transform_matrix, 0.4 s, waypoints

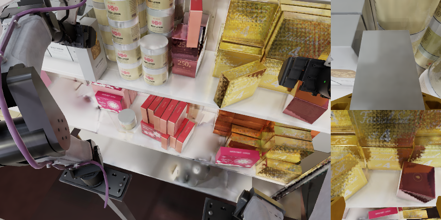R 275 -269 204, 85 -2 -53, -2 -100 1, 93. L 329 362 161, 81 8 -58, 6 -100 -4, 45. Camera -140 -46 498, 59 18 -78, 29 -96 0
right matrix: 0.530 -0.019 0.848 0.275 -0.001 -1.000 -0.022 -0.269 0.848 0.011 -0.530 0.204; gripper: 0.093
left matrix: 0.577 0.064 0.814 0.329 0.004 -0.997 0.076 0.362 0.817 -0.040 -0.576 0.161; gripper: 0.045

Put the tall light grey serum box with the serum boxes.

right matrix: 0.529 -0.019 0.848 0.275 -0.001 -1.000 -0.022 -0.269 0.848 0.011 -0.529 0.204
left matrix: 0.545 0.003 0.838 0.341 0.003 -1.000 0.002 0.354 0.838 0.002 -0.545 0.152; gripper: 0.025
